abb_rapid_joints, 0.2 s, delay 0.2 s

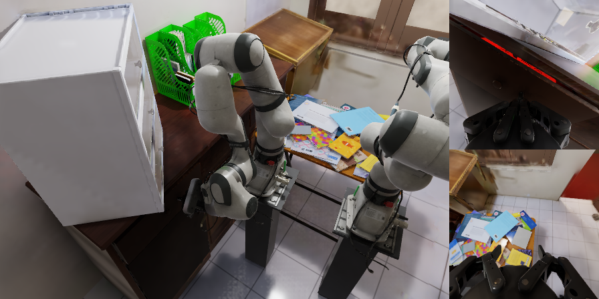R joints -1 -63 -10 -164 -6 127 -5, 349 -270 384, 46 3 -89, 1 -100 -3, 89. L joints 129 22 46 -152 -92 103 137, -345 445 91, 3 89 -46, 89 19 42, 0. Camera -854 -80 1047, 61 37 -70, 48 -87 -4
T_ROB_R: MoveAbsJ [-0.6,-63.3,-10.3,-163.7,-5.6,127.4,-5.5], vmax, fine, tool0;
T_ROB_R: g_MoveTo 89.1;
T_ROB_L: MoveAbsJ [129.3,22.2,46.1,-151.6,-91.6,102.6,136.6], vmax, fine, tool0;
T_ROB_L: g_MoveTo 0.4;

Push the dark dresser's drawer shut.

T_ROB_R: g_MoveTo 89.2;
T_ROB_L: MoveAbsJ [125.9,19.8,44.1,-153.9,-98.1,107.2,138.4], vmax, fine, tool0;
T_ROB_L: g_MoveTo 0.0;
